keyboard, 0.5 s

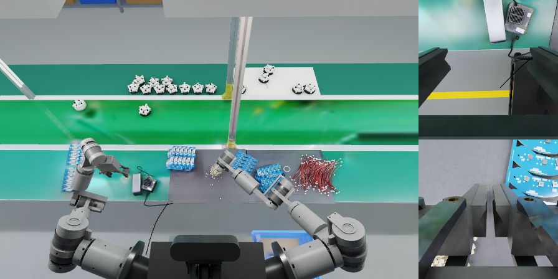R 90 1433 651, 17 88 44, 94 0 -35, 6. L -486 1192 486, 2 100 2, 100 -2 -3, 74. Camera 1463, -1 86 51, 100 1 0

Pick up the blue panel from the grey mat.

R> d64 r20 w28 e5 l1 z39
